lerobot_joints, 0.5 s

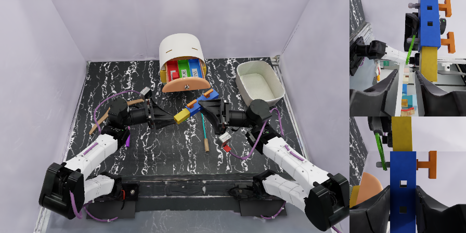R joints 25 57 33 28 -59 -87, 230 -52 312, 9 100 2, -2 -2 100, 32. L joints -21 65 33 31 56 -90, 208 53 277, 22 -98 -2, 3 -1 100, 25. Camera -178 25 951, 50 2 -86, 0 -100 -3
{"right_j1.pos": 25.1, "right_j2.pos": 56.6, "right_j3.pos": 33.3, "right_j4.pos": 28.1, "right_j5.pos": -59.2, "right_j6.pos": -86.7, "right_grip.pos": 35, "left_j1.pos": -21.3, "left_j2.pos": 64.8, "left_j3.pos": 32.7, "left_j4.pos": 30.6, "left_j5.pos": 56.4, "left_j6.pos": -90.3, "left_grip.pos": 27}

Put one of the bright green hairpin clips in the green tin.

{"right_j1.pos": 25.1, "right_j2.pos": 56.6, "right_j3.pos": 33.3, "right_j4.pos": 28.1, "right_j5.pos": -59.2, "right_j6.pos": -86.7, "right_grip.pos": 0, "left_j1.pos": -21.6, "left_j2.pos": 64.2, "left_j3.pos": 32.3, "left_j4.pos": 31.8, "left_j5.pos": 54.3, "left_j6.pos": -90.6, "left_grip.pos": 27}
